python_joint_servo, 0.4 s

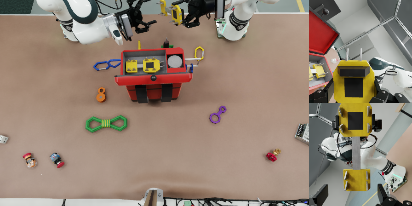R joints 94 -13 -47 -142 100 113 -78, 205 10 413, -40 92 1, 46 20 -86, 89. L joints -30 -44 -22 -159 -146 141 77, 292 96 474, 39 -92 1, -47 -19 86, 71. Camera 863 31 1039, -33 -2 -94, -1 100 -2
right.servo_j([1.635, -0.232, -0.823, -2.479, 1.747, 1.975, -1.361])
right.gripper.move(0.089)
left.servo_j([-0.529, -0.770, -0.392, -2.778, -2.556, 2.468, 1.337])
left.gripper.move(0.071)

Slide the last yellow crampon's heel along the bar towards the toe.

right.servo_j([1.673, -0.163, -0.795, -2.424, 1.810, 1.999, -1.358])
right.gripper.move(0.090)
left.gripper.move(0.030)
